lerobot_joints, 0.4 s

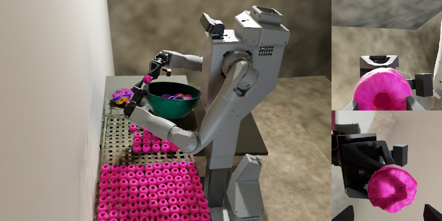R joints 13 -43 -8 132 39 42 27, 435 -166 437, 46 87 -15, -12 22 97, 63. L joints 37 19 -55 -80 77 -20 87, 462 -117 427, -52 -58 62, -84 49 -24, 36. Camera 537 1515 1332, -10 -82 -56, -99 12 0
{"right_j1.pos": 13.0, "right_j2.pos": -43.2, "right_j3.pos": -7.9, "right_j4.pos": 131.7, "right_j5.pos": 38.7, "right_j6.pos": 41.5, "right_j7.pos": 27.0, "right_grip.pos": 70, "left_j1.pos": 36.9, "left_j2.pos": 18.9, "left_j3.pos": -55.0, "left_j4.pos": -80.4, "left_j5.pos": 77.1, "left_j6.pos": -20.2, "left_j7.pos": 86.7, "left_grip.pos": 40}

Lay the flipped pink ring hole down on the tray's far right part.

{"right_j1.pos": 5.5, "right_j2.pos": -44.6, "right_j3.pos": 1.5, "right_j4.pos": 130.8, "right_j5.pos": 41.5, "right_j6.pos": 37.0, "right_j7.pos": 27.1, "right_grip.pos": 64, "left_j1.pos": 36.9, "left_j2.pos": 18.9, "left_j3.pos": -55.0, "left_j4.pos": -80.4, "left_j5.pos": 77.1, "left_j6.pos": -20.2, "left_j7.pos": 86.7, "left_grip.pos": 34}
